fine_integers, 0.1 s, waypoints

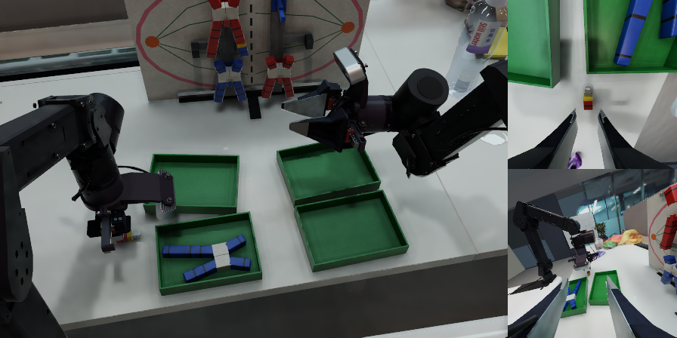R 352 -23 176, 1 99 11, 96 2 -27, 53. L 283 268 38, -2 1 -100, -100 -1 2, 31. Camera -148 109 715, 60 -8 -79, -14 -99 0
35163,-2324,17567,-12382,-9277,-10539,5311,28303,26821,3824,22313,-21984,-348,3068

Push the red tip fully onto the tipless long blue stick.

33360,-671,16040,-14852,-5081,-6613,5446,28378,26822,1809,22402,-21844,-375,2956
